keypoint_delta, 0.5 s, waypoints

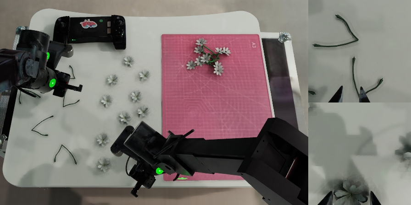R -10 831 210, -24 96 16, 55 0 83, 38. L -241 789 412, 10 94 32, 95 0 -30, 17. Camera 845, 1 91 42, 100 -1 0

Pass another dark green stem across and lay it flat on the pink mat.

R500501500513502511495502483 L500500500504500499496500501
